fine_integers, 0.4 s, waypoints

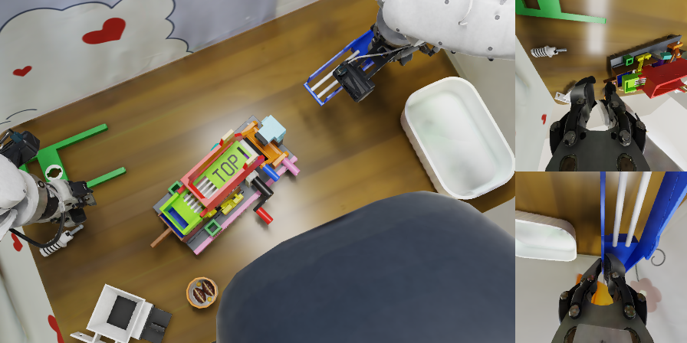R 456 -367 185, 11 -15 -98, 97 25 7, 3. L 418 243 201, 2 -24 -97, 12 -96 24, 16. Camera 179 25 1030, 20 -9 -98, -42 -91 0
45594,-36655,18540,18238,23351,-775,291,41795,24296,20102,28926,1716,102,1602

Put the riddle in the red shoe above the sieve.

43682,-23909,18929,17686,24556,-1263,0,41780,24278,20101,28928,1724,103,1618
